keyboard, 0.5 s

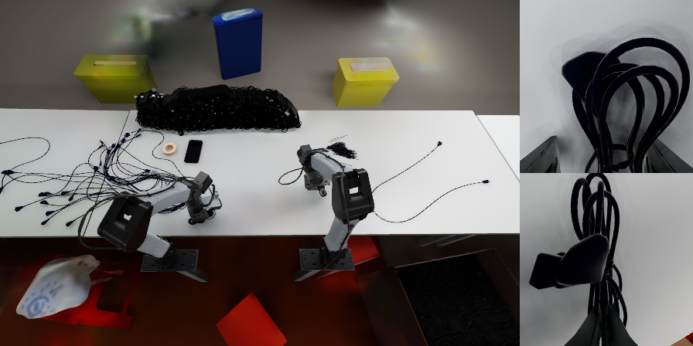R 291 911 453, 43 90 -3, 90 -43 -3, 4. L -237 955 338, -1 100 -5, 43 -4 -90, 53. Camera 970, 2 87 50, 100 -2 0

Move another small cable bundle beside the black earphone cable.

R> d5 f11 x4 L> r29 w2 z14
